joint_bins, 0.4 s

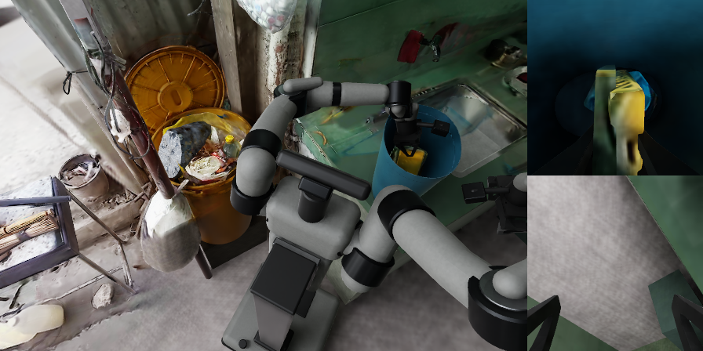R joints -56 143 -38 -134 17 -31 -73, 273 -392 303, 5 -10 -99, 94 33 1, 90. L joints -79 7 -61 -85 44 61 -45, 471 -177 193, -6 -46 -89, -100 -4 9, 25. Torso joints 709. Base. Camera -293 -62 991, 49 27 -83, 47 -88 -1

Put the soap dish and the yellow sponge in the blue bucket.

128 128 128 128 128 128 128 255 132 127 126 129 127 126 130 0 128 128 128 128
